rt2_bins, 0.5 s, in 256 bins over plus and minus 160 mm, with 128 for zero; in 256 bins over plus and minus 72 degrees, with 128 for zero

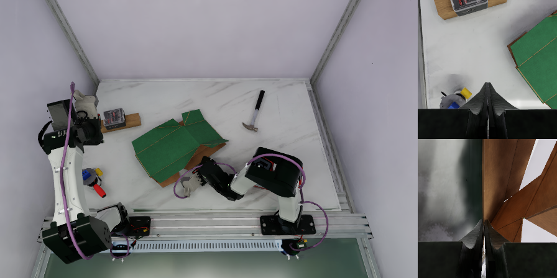R 272 6 30, 70 51 -49, 39 31 87, 3. L 267 367 238, 70 0 -72, 0 -100 0, 0. Camera -184 -6 960, 51 -1 -86, -1 -100 0

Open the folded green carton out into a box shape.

0 138 153 127 129 129 146 255 88 110 89 129 135 105 255
